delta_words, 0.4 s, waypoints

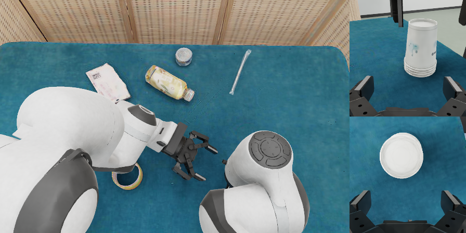R 152 740 118, 0 100 -1, -37 -1 -93, 85. L 101 796 181, 85 32 -42, -44 0 -90, 85. Camera 860, -1 92 40, 100 1 0

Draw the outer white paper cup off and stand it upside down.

R right 49 up 2 near 12 ccw 6 L right 28 down 16 near 41 tipaway 0
